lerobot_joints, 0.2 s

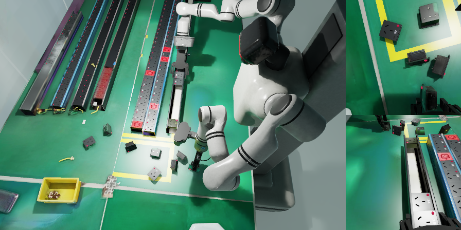R joints 28 90 -86 -43 -101 -90 71, 322 -262 70, 0 57 -82, 100 -1 0, 61. L joints -32 -99 140 114 142 105 119, 200 213 50, 5 19 -98, -24 -95 -20, 42. Camera 262 546 1014, 6 -51 -86, -99 -11 0
{"right_j1.pos": 28.3, "right_j2.pos": 89.5, "right_j3.pos": -86.0, "right_j4.pos": -42.5, "right_j5.pos": -101.3, "right_j6.pos": -89.7, "right_j7.pos": 70.7, "right_grip.pos": 98, "left_j1.pos": -32.3, "left_j2.pos": -98.9, "left_j3.pos": 139.8, "left_j4.pos": 113.9, "left_j5.pos": 142.4, "left_j6.pos": 105.3, "left_j7.pos": 119.3, "left_grip.pos": 68}

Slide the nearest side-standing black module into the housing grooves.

{"right_j1.pos": 28.3, "right_j2.pos": 89.5, "right_j3.pos": -86.0, "right_j4.pos": -42.5, "right_j5.pos": -101.3, "right_j6.pos": -89.7, "right_j7.pos": 70.7, "right_grip.pos": 33, "left_j1.pos": -32.2, "left_j2.pos": -97.2, "left_j3.pos": 135.1, "left_j4.pos": 117.1, "left_j5.pos": 138.8, "left_j6.pos": 107.6, "left_j7.pos": 118.1, "left_grip.pos": 98}
